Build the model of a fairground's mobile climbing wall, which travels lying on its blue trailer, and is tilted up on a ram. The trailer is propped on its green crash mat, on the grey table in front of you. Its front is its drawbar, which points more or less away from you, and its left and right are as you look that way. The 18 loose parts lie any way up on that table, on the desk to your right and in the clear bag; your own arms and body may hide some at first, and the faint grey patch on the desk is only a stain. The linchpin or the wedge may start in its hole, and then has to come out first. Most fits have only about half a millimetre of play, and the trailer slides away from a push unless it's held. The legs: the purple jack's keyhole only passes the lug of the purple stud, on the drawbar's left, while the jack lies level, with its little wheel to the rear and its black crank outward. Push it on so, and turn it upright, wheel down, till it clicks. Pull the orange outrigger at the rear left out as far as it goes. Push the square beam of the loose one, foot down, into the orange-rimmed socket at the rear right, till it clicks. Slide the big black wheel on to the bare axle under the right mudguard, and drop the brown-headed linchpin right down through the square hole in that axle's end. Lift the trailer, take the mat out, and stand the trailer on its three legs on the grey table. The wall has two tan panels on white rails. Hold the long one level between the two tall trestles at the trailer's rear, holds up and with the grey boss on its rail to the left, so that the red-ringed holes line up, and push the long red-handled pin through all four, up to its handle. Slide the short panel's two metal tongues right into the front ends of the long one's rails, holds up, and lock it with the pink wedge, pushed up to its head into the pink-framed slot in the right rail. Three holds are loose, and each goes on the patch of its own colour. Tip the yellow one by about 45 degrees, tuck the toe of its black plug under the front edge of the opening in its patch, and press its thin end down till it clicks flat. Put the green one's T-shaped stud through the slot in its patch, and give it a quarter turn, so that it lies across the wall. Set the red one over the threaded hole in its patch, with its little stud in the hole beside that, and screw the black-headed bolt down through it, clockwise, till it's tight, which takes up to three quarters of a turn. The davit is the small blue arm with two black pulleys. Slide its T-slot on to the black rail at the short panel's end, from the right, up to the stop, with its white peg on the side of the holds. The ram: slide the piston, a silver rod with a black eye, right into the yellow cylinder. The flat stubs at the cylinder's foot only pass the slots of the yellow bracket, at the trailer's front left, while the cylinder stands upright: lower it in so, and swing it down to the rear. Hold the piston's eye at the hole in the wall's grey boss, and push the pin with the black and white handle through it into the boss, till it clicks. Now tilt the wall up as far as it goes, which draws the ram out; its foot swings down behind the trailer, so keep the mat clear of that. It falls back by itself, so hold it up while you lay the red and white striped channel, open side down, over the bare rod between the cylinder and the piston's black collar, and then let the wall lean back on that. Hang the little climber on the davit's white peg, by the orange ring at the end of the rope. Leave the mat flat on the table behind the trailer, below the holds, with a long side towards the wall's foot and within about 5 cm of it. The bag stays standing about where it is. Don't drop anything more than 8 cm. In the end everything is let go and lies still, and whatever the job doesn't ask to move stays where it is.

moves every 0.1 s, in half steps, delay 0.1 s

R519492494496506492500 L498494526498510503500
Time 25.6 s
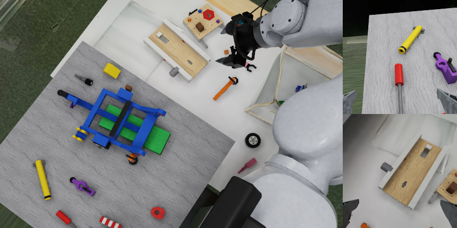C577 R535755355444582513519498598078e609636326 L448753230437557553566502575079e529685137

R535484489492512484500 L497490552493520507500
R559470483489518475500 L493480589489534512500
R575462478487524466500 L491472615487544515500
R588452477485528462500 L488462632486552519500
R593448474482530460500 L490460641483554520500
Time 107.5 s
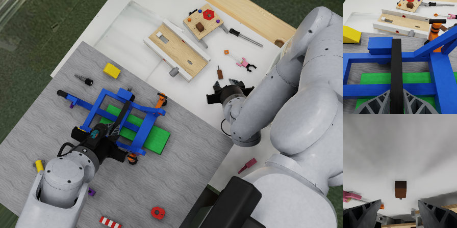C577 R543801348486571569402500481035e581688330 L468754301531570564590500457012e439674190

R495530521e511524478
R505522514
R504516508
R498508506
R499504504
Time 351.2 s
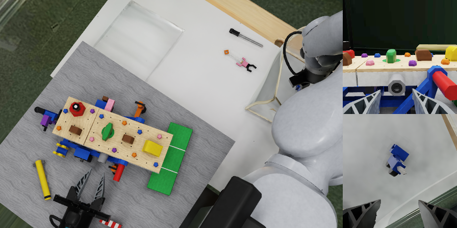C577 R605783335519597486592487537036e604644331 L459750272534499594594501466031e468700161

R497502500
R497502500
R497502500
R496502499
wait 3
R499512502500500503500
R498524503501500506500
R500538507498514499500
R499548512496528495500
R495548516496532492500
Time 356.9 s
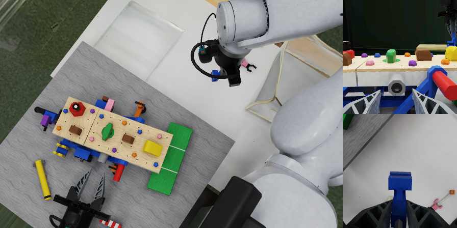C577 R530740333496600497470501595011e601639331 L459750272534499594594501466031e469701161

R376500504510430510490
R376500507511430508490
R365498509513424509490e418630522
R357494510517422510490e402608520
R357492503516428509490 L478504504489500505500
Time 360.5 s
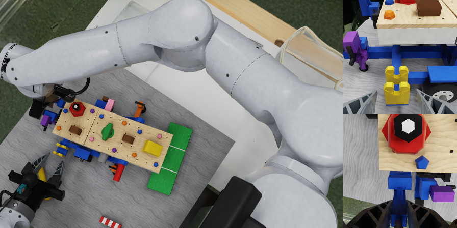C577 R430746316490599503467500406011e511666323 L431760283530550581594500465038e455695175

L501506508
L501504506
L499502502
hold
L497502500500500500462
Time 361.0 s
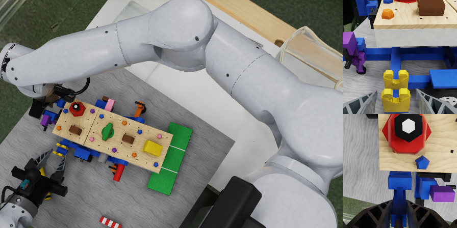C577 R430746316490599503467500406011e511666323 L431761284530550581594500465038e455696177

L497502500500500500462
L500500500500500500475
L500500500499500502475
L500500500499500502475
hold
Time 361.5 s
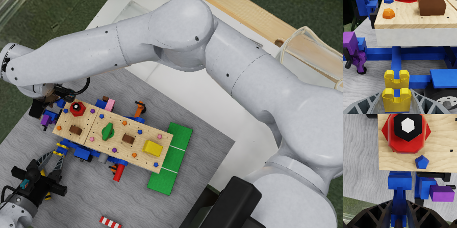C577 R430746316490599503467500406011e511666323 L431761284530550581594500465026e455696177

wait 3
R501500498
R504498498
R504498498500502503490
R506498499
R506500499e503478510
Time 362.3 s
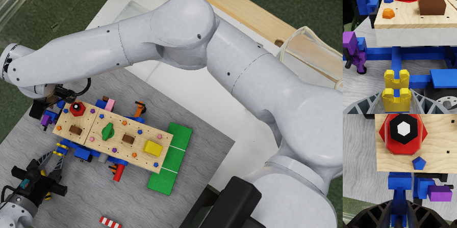C577 R430745315489599503466500406011e512665324 L431761284530550581594500465026e455696177

R506500499502500501490e501474508
R504494505
R506496499500502503490
R506498499
R506498499
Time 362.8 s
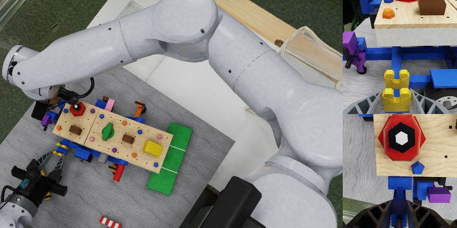C577 R431745315487599504465499406011e513662326 L431761284530550581594500465026e455696177

Re499484504
Re499486502
hold
hold
hold
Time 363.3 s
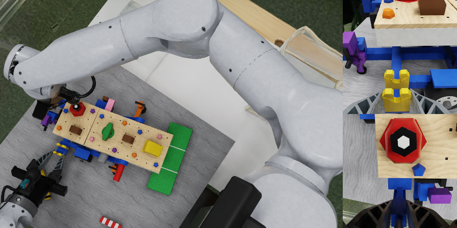C577 R432745315487599504465499406011e513661327 L431761284530550581594500465026e455696177

R501500496
R501500496
R498500496
hold
hold
hold
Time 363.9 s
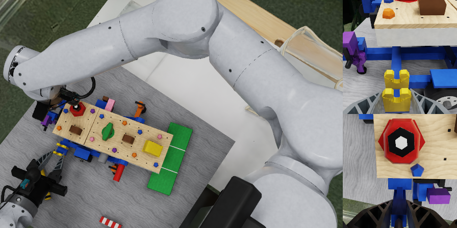C577 R432744315487599504465500406011e513661327 L431761284530550581594500465026e455696177

hold
R501502496
R499502494
R497502493
R499502494
R499502494
R499502494e496484499
R499502492e494482498
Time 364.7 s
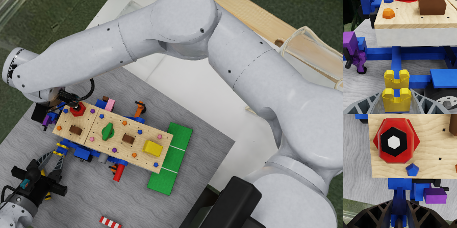C577 R431745313487599504465499406011e512660326 L431761284530550581594500465026e455696177

R498498496
R497500493
R497500493
R499500494
R498500496
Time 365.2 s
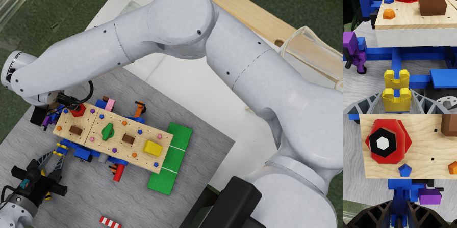C577 R431745312487599504465499406011e511659325 L431761284530550581594500465026e455696177

Re496488499
Re497488500
hold
hold
hold
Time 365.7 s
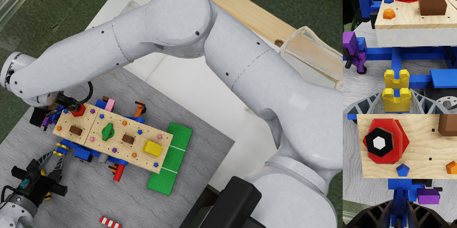C577 R430745311487599504465499406011e510657325 L431761284530550581594500465026e455696177

R498500496
R497500493
R497500493
R497502493
R499502492
R499500492
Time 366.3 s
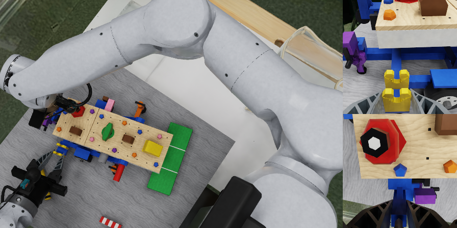C577 R430745310487599504465500406011e509657324 L431761284530550581594500465026e455696177

R499500492e495488496
R497500490e495486496
R497500488
R497500488
R496500485
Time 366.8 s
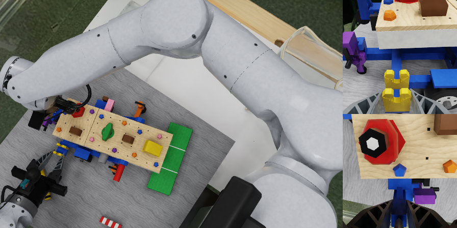C577 R430745310488599505465501406011e509656324 L431761284530550581594500465026e455696177

R496500485
R496500482
R496500482
R496500482
R496500485e495490496
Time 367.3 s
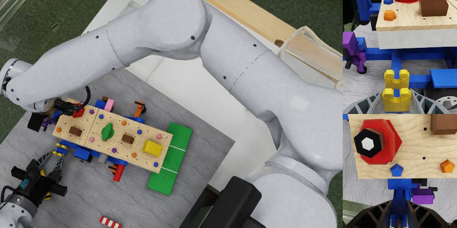C577 R429745309488599506465501406011e508656323 L431761284530550581594500465026e455696177

R497500488e497490498
R497500490
R499500492
hold
hold
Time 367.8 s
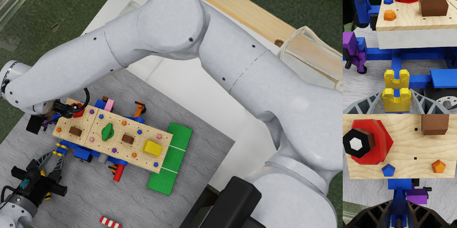C577 R429745307487599504465500406011e507655323 L431761284530550581594500465026e455696177

hold
R501500496499498502490
R500500493
R499500494499496502490
R499500492497494500490
R499500492
R499500492
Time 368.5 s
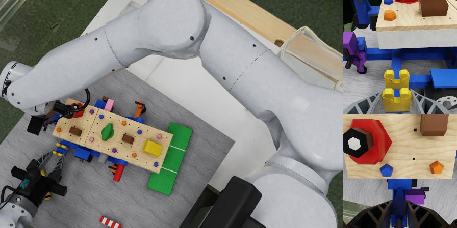C577 R429745307486599504467499405011e508655323 L431761284530550581594500465026e455696177

R499500492
R499500492
R499500492
R499500492
R500500493
R500500493
R499500494
R499500494
R499500494
R499500494
R499500494
R499500494
R499500494500498500514 L500500500500500500514
R499500494500498500512 L500500500500500500512
R501500496500500500508 L500500500500500500510
R504502505
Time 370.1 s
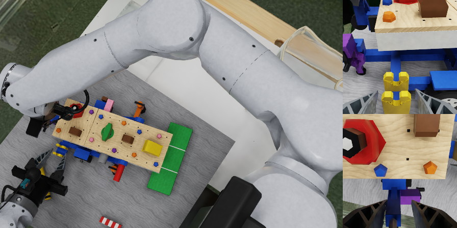C577 R428744305486599502469498405022e507655322 L431761284530550581594500465037e455696177

R504502508
R503502510
R503502510
R503502510
R503502510
R503502510
R503502510
R503502510
R501502508
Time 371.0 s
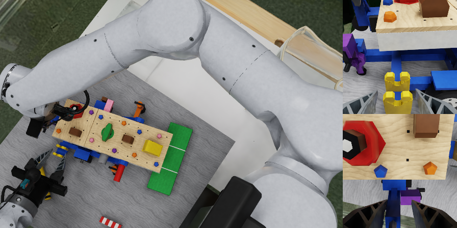C577 R428745305486599502468498405023e507655323 L431761284530550581594500465037e455696177

R501500506
hold
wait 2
R500486503 L495494489
R503472502 L492486477
R502458494500504503500 L492478460502498501500
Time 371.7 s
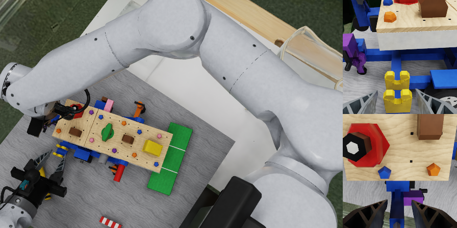C577 R429744305487599503468498405023e508654323 L430761283530550581594500465037e455695174

R501450486501506506500 L496474448
R488470449504524515507 L528476427508494506500
R477492419505542524507 L561478413515490511500
R480522392502548521511 L585488399515490506500
R480540387500552517507 L587486400517490500500
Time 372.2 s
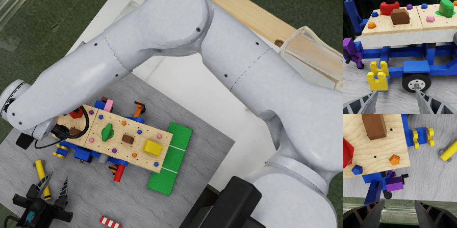C577 R426737296476596511445496416030e507652321 L436754267522544587595508471037e460688156

R483560387496552512509 L578490409514490495500
R482572388491552509506 L573494417510490490500
R486576403490548503500 L556494437509492491500
R489574413491542499500 L544498450506492492500e517468473
R491558434494532498500 L523498475502496494500
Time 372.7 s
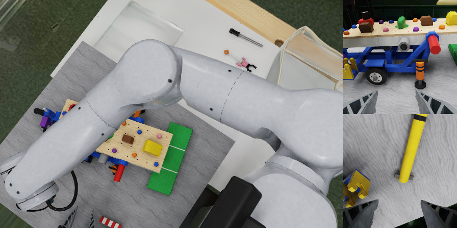C577 R421753273475595521413487452040e497665303 L453750248515532594598508481037e467674139

R494544446494522498500 L509502491
R496522468496512499500
R499508484
R497500493
R498500496
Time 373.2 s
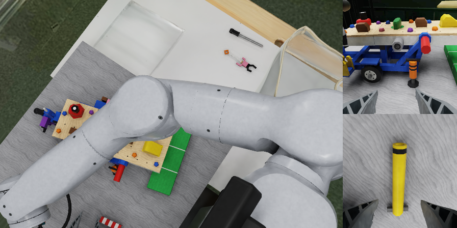C577 R420760265479595521407487465040e495672291 L455750246515531594598506482037e468672137

R498500496
R498500496
R498498496
R499498494
R499498494
R499500494
R498500496
R498498496
R498498496
R500508497
R500516497
R498532499497498500500
R498540499
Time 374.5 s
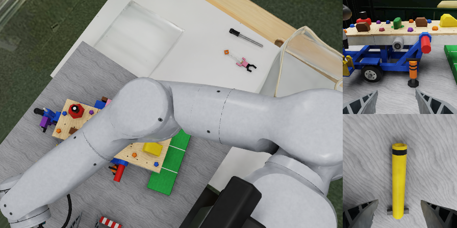C577 R420762265478595520407486466040e495673290 L455750246515531594598506482037e468672137

R500542500497498500500
R498538499
R497528500
R498518499
R498510496
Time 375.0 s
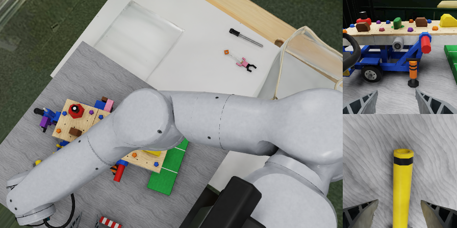C577 R419771266478596519407486465040e496678287 L455750246515531594598506482037e468672137

R497506498
R498502496
hold
R500500497500498500460
R500500497500498500460
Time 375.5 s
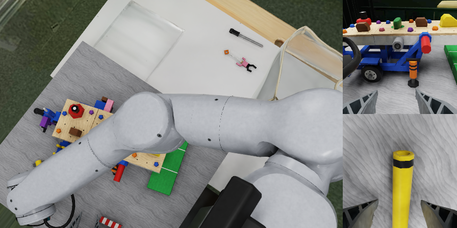C577 R419772266478596519407486465033e496678286 L455750246515531594598506482037e468672137

R500500497500500500474
R500500497500500500485
R500500497500500500485
R500500497500500500485
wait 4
R500486497
R498470499
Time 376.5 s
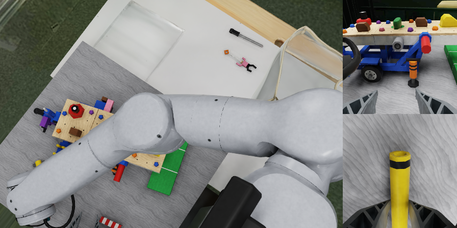C577 R419772266478596519407486465016e496677286 L455750246515531594598506482037e468672137

R498446503498496499490
R501434506498494496490
R516410509496478485490 L495488504506502512500
R533394509494462471490 L488478506510504524500
R535384516493456468490 L483464510515506538500
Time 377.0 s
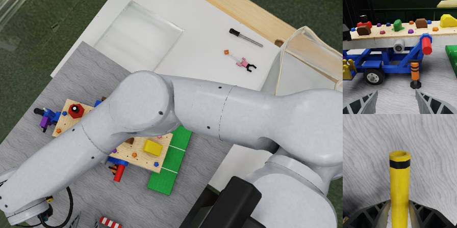C577 R424757265487598514412495454016e495670294 L454749246514530594598512482037e468672137

R537384514492454467490 L478452514519508548500
R533394512492458470490 L474444516521508557496
R527404510493462475490 L471442516523510561500
R521428508496472482490e491436496 L473440517524512559495
R514444508498480486490e491428489 L468440517524510562500
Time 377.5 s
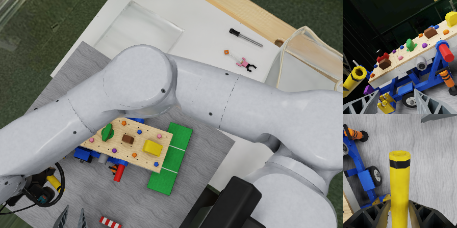C577 R436730266515599504439513422016e493656298 L446734251511516598573565481033e468671137

R501468513504488495490 L471444516522508555500
R493486510 L474450516521508550500
L480462510516506539500
Re498470489 L484470508513502527500
Re498470489 L492484504505502514500
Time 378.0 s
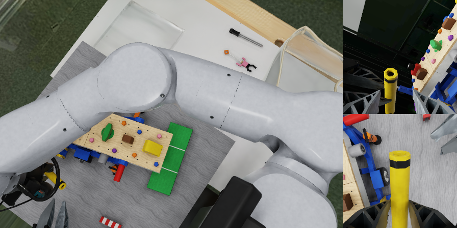C577 R436727267517598505443515419016e492648297 L441724254512506599541591490031e469673137

R496494509 L496496502
hold
hold
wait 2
L505500511
L506502522502498501500
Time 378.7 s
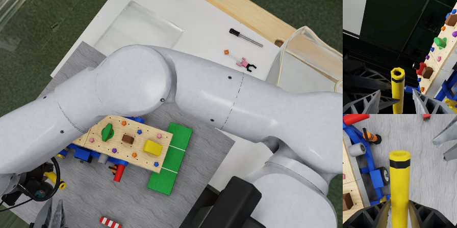C577 R436726267517598507443515419016e492645296 L440723255513505599537592490031e469674138

L509500536
L511502543
L507498535
L505496524
L502498514
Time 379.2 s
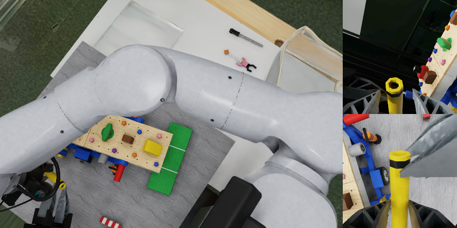C577 R436726267517598507443515419016e492645296 L442723262512505599537593491031e470680140

L503498510
L502498504
hold
L502500501500500500469
L500500500500500500469
